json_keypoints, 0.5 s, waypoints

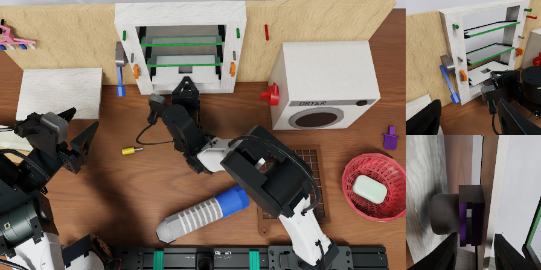R 442 49 95, 97 1 -23, 23 3 97, 32. L 260 239 298, 85 -48 -20, -50 -87 -3, 51. Camera 13 8 914, 33 0 -94, 0 -100 0
{"right": {"points": [325.7, 47.1, 122.9, 436.4, 48.0, 69.9, 448.4, 49.6, 120.1]}, "left": {"points": [157.7, 297.5, 322.8, 242.2, 208.8, 297.3, 277.5, 270.1, 299.3]}}

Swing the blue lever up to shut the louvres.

{"right": {"points": [271.2, 12.4, 164.7, 375.8, 38.8, 106.1, 392.5, 28.3, 154.3]}, "left": {"points": [234.4, 247.5, 215.3, 342.5, 195.9, 180.0, 353.3, 264.6, 181.1]}}
